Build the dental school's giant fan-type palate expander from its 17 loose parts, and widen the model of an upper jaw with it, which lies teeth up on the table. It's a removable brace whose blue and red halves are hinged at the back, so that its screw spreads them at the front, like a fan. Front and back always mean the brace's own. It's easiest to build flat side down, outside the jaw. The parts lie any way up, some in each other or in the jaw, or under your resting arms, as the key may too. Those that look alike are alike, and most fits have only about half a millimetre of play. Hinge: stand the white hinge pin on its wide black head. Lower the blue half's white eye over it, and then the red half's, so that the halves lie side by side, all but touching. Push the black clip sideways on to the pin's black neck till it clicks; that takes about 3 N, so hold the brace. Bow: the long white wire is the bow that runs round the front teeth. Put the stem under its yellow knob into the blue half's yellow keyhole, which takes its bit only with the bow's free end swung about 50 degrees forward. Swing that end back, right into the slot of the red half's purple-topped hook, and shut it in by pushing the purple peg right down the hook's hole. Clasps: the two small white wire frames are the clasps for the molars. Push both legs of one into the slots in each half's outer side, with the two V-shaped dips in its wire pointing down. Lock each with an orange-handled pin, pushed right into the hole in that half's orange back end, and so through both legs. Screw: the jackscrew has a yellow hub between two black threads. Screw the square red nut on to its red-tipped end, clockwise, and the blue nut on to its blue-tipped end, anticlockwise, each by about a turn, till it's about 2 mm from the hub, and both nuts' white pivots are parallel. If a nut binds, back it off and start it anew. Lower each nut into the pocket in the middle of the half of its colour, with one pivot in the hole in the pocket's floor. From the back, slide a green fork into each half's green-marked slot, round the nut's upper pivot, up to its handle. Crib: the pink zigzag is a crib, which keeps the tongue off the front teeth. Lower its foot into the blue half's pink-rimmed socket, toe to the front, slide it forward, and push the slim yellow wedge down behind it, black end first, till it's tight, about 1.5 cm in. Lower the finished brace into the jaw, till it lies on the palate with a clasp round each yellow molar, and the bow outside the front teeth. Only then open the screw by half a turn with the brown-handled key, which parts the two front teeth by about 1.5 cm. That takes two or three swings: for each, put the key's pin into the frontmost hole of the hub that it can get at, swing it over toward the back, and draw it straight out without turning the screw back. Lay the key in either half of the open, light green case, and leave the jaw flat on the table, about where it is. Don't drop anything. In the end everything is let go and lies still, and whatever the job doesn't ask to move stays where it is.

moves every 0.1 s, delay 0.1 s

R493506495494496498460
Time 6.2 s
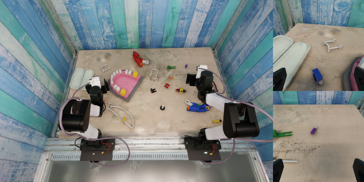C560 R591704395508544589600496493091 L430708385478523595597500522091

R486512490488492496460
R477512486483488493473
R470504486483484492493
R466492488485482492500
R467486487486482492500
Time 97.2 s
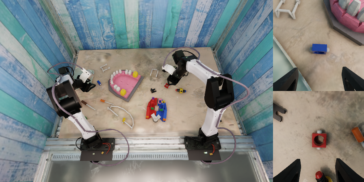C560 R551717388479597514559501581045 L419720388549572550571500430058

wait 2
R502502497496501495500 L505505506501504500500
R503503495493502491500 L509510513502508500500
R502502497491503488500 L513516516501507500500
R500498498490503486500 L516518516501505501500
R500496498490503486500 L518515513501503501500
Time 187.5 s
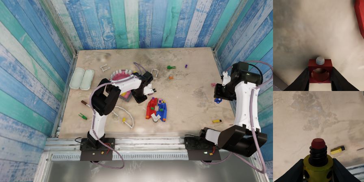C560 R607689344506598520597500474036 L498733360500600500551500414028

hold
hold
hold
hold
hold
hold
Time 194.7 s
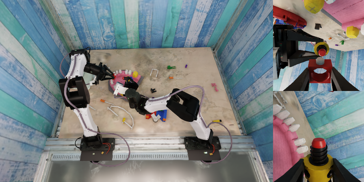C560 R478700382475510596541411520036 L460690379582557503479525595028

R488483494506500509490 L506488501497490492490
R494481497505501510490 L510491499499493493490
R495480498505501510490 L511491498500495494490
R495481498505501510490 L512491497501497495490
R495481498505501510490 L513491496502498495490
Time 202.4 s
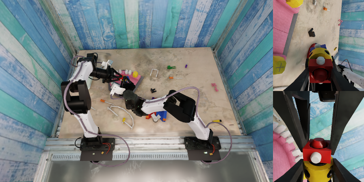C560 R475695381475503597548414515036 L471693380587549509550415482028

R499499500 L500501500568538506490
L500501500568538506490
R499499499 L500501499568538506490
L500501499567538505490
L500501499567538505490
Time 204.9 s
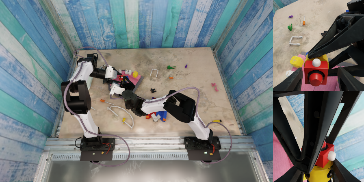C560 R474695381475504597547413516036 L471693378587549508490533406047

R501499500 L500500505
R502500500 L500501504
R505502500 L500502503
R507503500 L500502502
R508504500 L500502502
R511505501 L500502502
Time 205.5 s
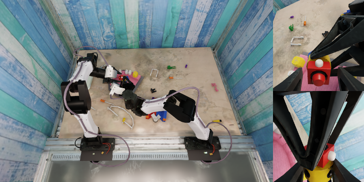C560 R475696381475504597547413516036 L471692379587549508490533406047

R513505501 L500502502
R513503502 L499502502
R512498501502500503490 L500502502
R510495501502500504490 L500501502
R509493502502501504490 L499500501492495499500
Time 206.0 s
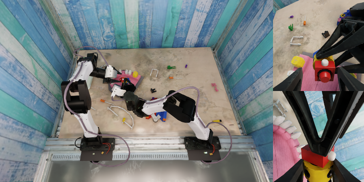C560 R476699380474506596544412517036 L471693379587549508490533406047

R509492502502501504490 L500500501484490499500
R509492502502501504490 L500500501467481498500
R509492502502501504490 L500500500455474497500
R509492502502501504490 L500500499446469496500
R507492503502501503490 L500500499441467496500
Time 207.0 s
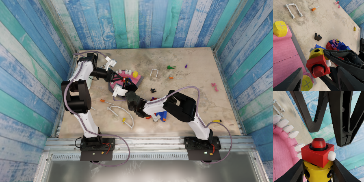C560 R478698380474503597548413516036 L471693380587549509544433441047

R500498500 L499500498436465495500
L499500498436465496500
L500500498436465496500
L499500498436465495500
L499500498436465495500
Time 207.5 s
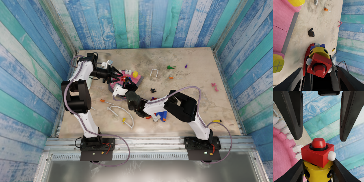C560 R478697380474503597548414515036 L471693380587549509546414523047

L499500498436465495500
L500500498436465495500
L499500498444470496500
L499501498453475497500
L499501498469483498500
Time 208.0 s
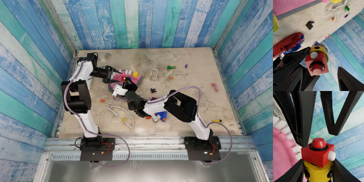C560 R478697380474503597548414516036 L471693380587549509518452586047

L499500498481490499500
L499500498490495500500
L499500497494497500500
L499500498497498500500
L499500498
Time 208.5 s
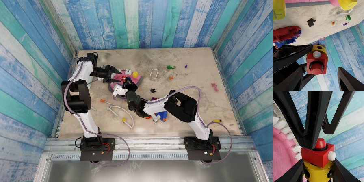C560 R478697380474503597548414516036 L471693380587549509510465593047

L499500498
L499500498
L499500498
L500500497
L500500497
L500500497
L500500498
L500500498
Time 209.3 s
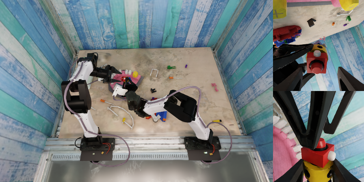C560 R478698380474504597548414516036 L471693380587549509509467594047

hold
hold
L500498500
L500498500
hold
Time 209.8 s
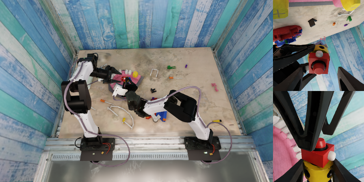C560 R478698380474504597548414516036 L471693379587549509509467594047

hold
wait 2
R500499501 L500500501503502501500
R500498502 L500500501505503501500
R499498502 L500500501505503501500
R498497502 L499500501504503501500
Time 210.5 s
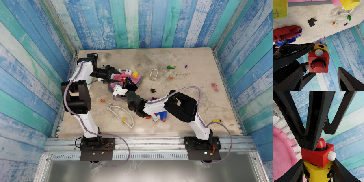C560 R478697380474504597548414516036 L471693379587549509510465593047

R497497502 L499500501503502501500
R497497501
R496498501
R495499500
R494499500
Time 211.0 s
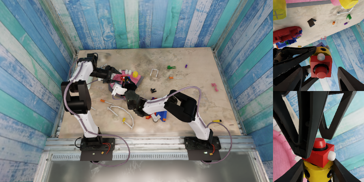C560 R477695381474503597549414516036 L471693379587549509512462592047

R494500499
R495502499
R495504499
R497505500
R498506500
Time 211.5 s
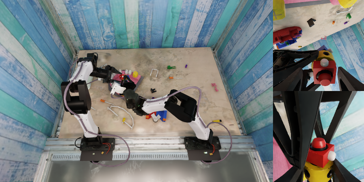C560 R475693381474502597549414515036 L471692380587549509512461591047

R499508499 L500502500
R499508499 L500503500
R499508499 L500503500
R499507499 L500502500
R499507500 L500502500
R499507499
R499506500
R499506500
R499506499
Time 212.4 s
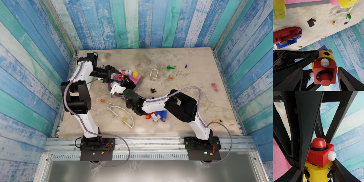C560 R475694382475503597549414515036 L471692380586550509513461591047

R499505499
R500503499
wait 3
R499499497
R498499495 L500501500498499499500
R499499495
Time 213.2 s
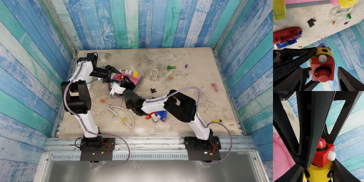C560 R475695381475503597548414516036 L471693380586550509512462592047

R500499497
L500501500499500499492
R502499501 L500500500500500500492
R502499501 L500500500500500500484
R502499501 L500499500500500500484
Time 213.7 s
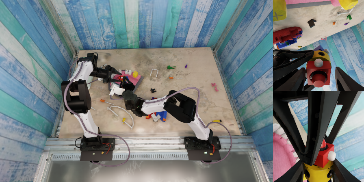C560 R474695380474503597548414516036 L471693380586550509512463592035

L500499500500500500484
L500499501501500499484
L500499501501500499492
L501499501501500499492
L501499501501500499492
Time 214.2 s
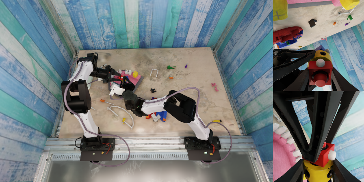C560 R475695380475503597548414515036 L471693379586550508512464592028

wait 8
L501499499508505500490
R500499499 L501499499517509501490
R499500499 L500499500532518502490
L500499500545525503490
L500499500554530504490
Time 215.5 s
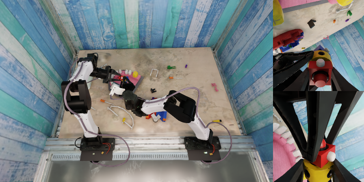C560 R475695380475503597548414516036 L471693379587549508523446581027

R499499499 L500499500559532505490
L500499500552529504490
L500499499545525504490
L499499500535519504490
L499500500524513503490
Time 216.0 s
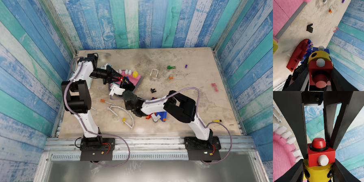C560 R475695380475503597549414515036 L472693379587548508544416533028

L499499500514507502490
L499499500509504502490
L499500500506503502490
L499499500505502502490
L499499500504502502490
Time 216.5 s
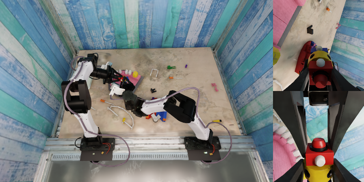C560 R474695380475503597549414515036 L472693379587548508546414522028

L499499500503501501490
hold
hold
hold
L499499500500500501517
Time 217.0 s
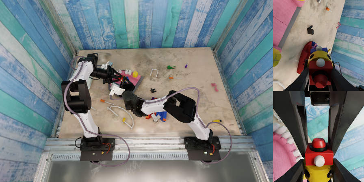C560 R474695380475504597548414516036 L471693379587549508547414519028

L499499500500500501517
L499499500500500501513
R499496500
R499496500
R499496501
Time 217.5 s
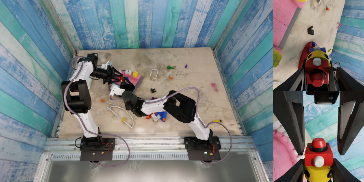C560 R474696380475505597546413516036 L471693379587549508547414519043

R499496501
R499496500
R500496500 L499497500
R501497501 L498496500
R504499501 L494494499
R506501500 L490494498
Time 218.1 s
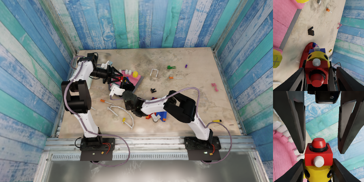C560 R474696380475504597547413516036 L471692380586550509548414517043

R506502499 L490495497
R507504499 L489497497497499499500
R509507499 L491500496496499499500
R510508499 L491500496496499499500
R509506499 L492500497496500499500
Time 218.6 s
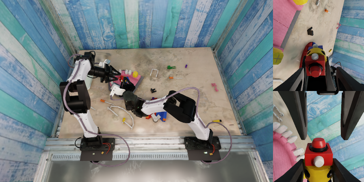C560 R475696379475504597548414516036 L468690380586550510548414515043

R510504500 L491499497496500499500
R510503501 L491500497496500499500
R509502501 L493504497494499499500
R508500501 L495507497494499499500
R507499500 L497508498494499499500
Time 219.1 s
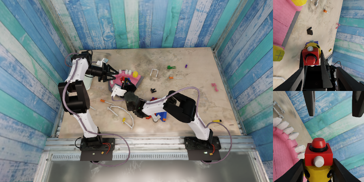C560 R477698379475504597548413516036 L466687379586550510548413514043

R506500500 L497508498494499499500
R506499500 L497508498494499499500
R506499500 L497508499494499499500
R506498500 L498508499495499499500
R503495500 L499506500496500499500
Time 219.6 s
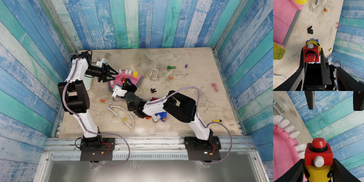C560 R478699379475505597547413516036 L465688379586550509548414517043

R501493500 L500503499
R500494500
R500498500
hold
R500502500
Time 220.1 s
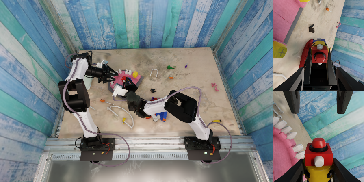C560 R478697379475503597548414516036 L465689378587549508547414519043

R500502500
R500502500
R500502500
R500502500
R500502500
hold
R500502500
R501508499495497494490
R502515497491494490490
R508517495485491485490
R513517493481490484490
R519516491478491484490
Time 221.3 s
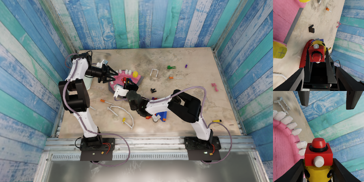C560 R480698379469514594538411526036 L465689379587549508547414518043

R522519488476492484490
R525524485475493484490
R527530482473493484490
R530533480472495484490 L497497501502500500517
R532532478471496485490 L493496501504500501517
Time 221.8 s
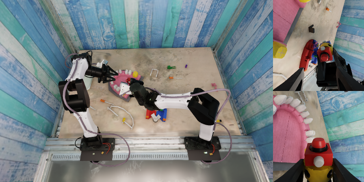C560 R488698376464541584522416550036 L465689379587549508548414518051

R533529476471497486490 L503499499509501501509
R532524474471497488490 L514504497514501501500
R529517476473499490490 L527509487517502500500
R526511477476500492490 L535508480519503499500
R522508479479501494490 L534503483519503498500
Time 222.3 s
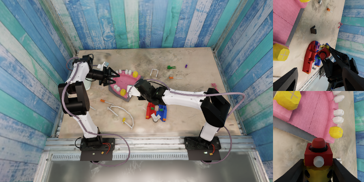C560 R500705369468569566509433574036 L469693374586549511549413510059

R523508479480502494490 L531503485519502496500
R524507479480503494490 L529506485519502495500
R523506480481503494490 L528508483518502495500
R525505479481504495490 L529507481518503494500
R526505477480504495490 L528506481519503493500
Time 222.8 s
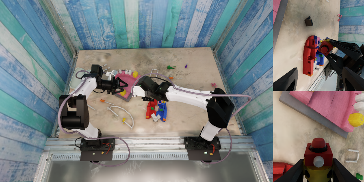C560 R507708363473582550506449586036 L481699363588545513546411495059

R525504477481504495490 L525504482518502493500
R525503476480504494490 L524504480518502492500
R526503474479505494490 L523504479519503491500
R524503475481505494490 L520502482518502492500
R527504472480505494490 L518502482517503491500
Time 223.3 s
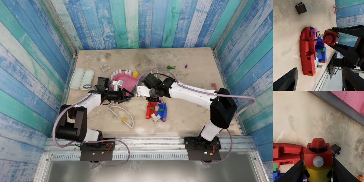C560 R515710358479591534508467594036 L490707350592538512539410483060

R527503471480505493490 L516500483517502491500
R526502472480506494490 L515500483515502492500
R524501475481506494490 L512499485513502494500
R522500477483506495490 L508496491511501495500
R519499479485505495490 L505497493510500496500
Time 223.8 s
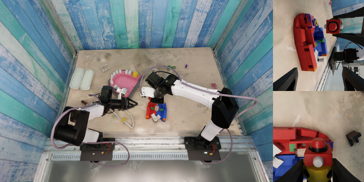C560 R522711352483597519512483598036 L494712342594532510533409475060

R517499480486504495490 L504499493507500497500
R514498483489503496490 L504498495507500497500
R512500485491503496490 L503497498506499498500
R511503487492503496490 L502497499506499498500
R511506488493503496490 L502497499505499498500
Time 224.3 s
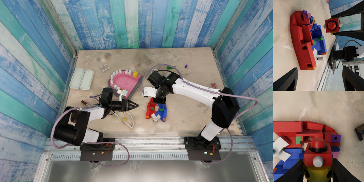C560 R524711350484598513514489598036 L495712341595530510531409473060

R511509488493503495490 L502498498505499499500
R512512488493503495490 L502498498505499499500
R513511487492503495490 L501498500505499499500
R511510488493502495490 L500495504505498499500
R509507490494502496490 L500494506505498499500
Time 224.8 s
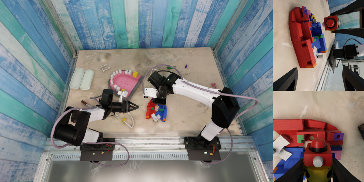C560 R525713350485598512516491598036 L495713339595529510531409472060

R509507489494502496490 L500496504504498499500
R509507490494502496490 L500498502
R509507490494502496490
R508506490494502496490
R507505491495501496490
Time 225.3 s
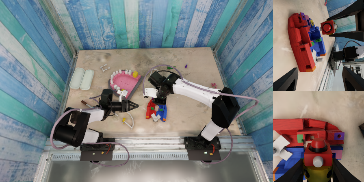C560 R525713349484598511517492598036 L495711340595528512530410469060

R507505493496501496490
R505504495497500497490
R503504497498500498490
R502503498
R501503499
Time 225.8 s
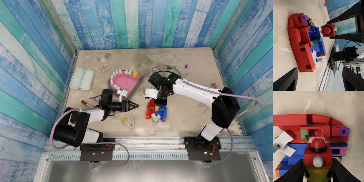C560 R527713347487599508517494598036 L495711340595528512530410469060

R500503500
R500502500
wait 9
R499504500
R498508500500499499490
R497510501
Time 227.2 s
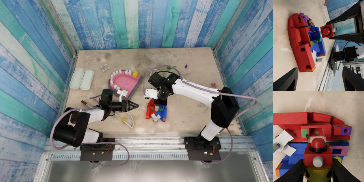C560 R527715347489599506517496598036 L496711340595528512530410469060

R496509502500499500490
R496508501500499500490
R495507501
R495506502501498501490
R494503503
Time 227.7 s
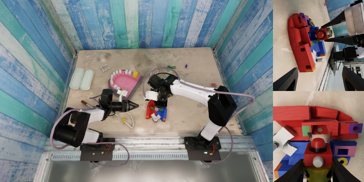C560 R529719345492600503517498599036 L496711340595528512530410469060

R493500504502498503490
R492499504502498503490
R492499504503498503490
R493499505503499503490
R494499504502499502490
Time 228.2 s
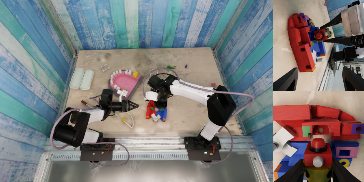C560 R528720346492600503517498599036 L496711340595528512530410469060

R496499503
R497499502
R498499501
R499499501
R499498501
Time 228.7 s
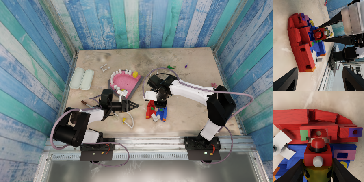C560 R528720346491599504517498599036 L496711340595528512530410469060

R499498501
R499498501
R499498501
R499498501
R499498501
R499498501
R499498501
L500504502497502505492
L499508505494504509492
L502502517495508512484
L505496528496510513484
L506496530494513513484
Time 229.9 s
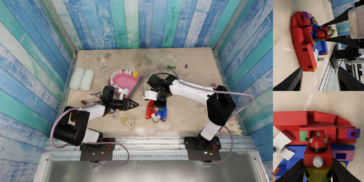C560 R527719347490599505517497599036 L497710345593536506536411471040

L504498526492514514484
L501500521489516513484
L499500518487517512484
L497503516485518511486
L496504513484519509489
